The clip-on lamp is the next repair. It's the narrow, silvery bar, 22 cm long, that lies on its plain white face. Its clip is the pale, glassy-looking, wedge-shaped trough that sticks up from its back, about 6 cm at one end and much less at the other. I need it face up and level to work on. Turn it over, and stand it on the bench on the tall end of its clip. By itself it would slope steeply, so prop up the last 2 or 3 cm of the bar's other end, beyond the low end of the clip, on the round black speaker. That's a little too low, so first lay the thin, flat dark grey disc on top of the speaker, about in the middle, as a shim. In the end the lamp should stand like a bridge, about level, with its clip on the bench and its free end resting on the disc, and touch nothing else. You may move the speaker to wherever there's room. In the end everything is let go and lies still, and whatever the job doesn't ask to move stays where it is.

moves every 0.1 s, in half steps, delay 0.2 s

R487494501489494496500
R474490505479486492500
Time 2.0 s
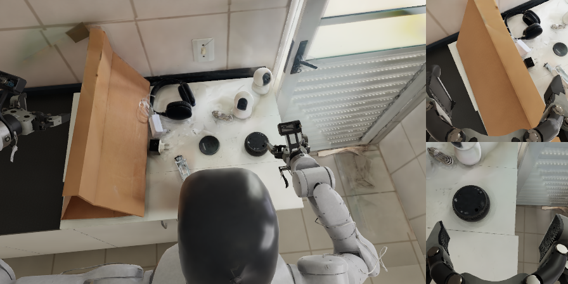C564 R555739370485558580598498520121e607751274 L388672364527555579594502466121e371680251

R454488514481484491500e538416584
R442498518482486489500e541398585
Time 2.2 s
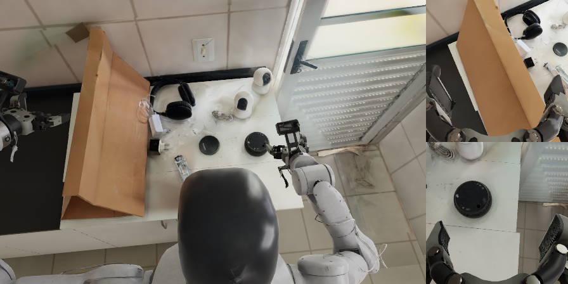C564 R552739370482565573597498526121e609747280 L388672364527555579594502466121e371680251

R449504519485488487500
R446504520487490491500
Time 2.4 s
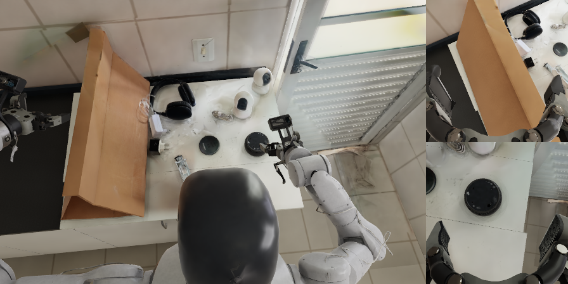C564 R547740370480570569595499530121e611741286 L388672364527555579594502466121e371680251

R433512517486490493500e485440568
R432514515488490492500e477444565
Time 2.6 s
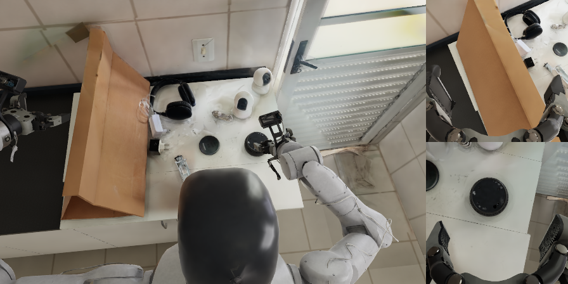C564 R542741372480574564594496534121e612734293 L388672364527555579594502466121e371680251

R461504511493494494500
R457508513494494496495
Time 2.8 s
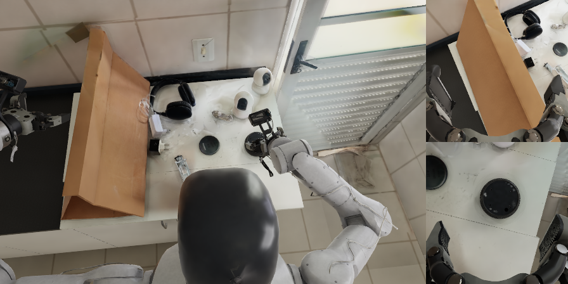C564 R534743373480579558592496538121e610727300 L388672364527555579594502466121e371680251

R442518513489492496495
R426524512487490495500e453468552
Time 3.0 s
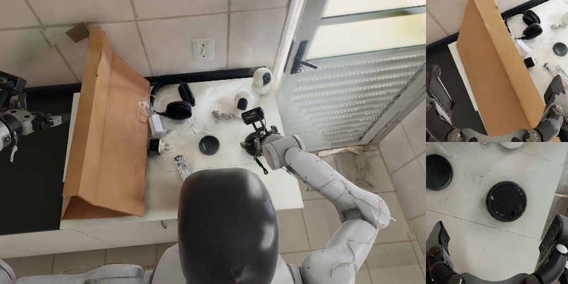C564 R531743374480580556592496539120e608725304 L388672364527555579594502466121e371680251

R456510509492494497500e476466535
R459510512493494494500
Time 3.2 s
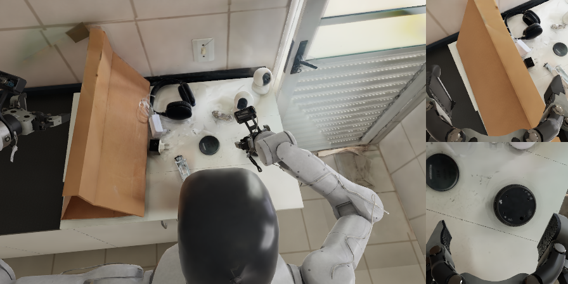C564 R525746375479583552591497542117e604724308 L388672364527555579594502466121e371680251

R447520513490494493500
R429528513487490495500
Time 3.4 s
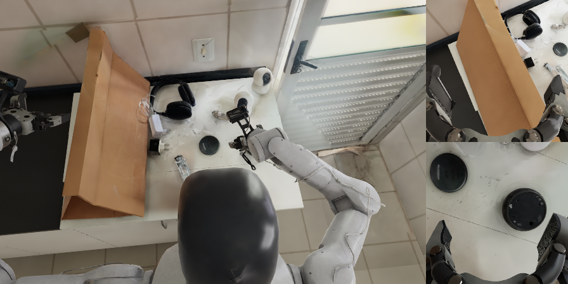C564 R521747376479585549590497544117e600721311 L388672364527555579594502466121e371680251

R455516507492494497500e470470527
R457518506492494497500e472462526
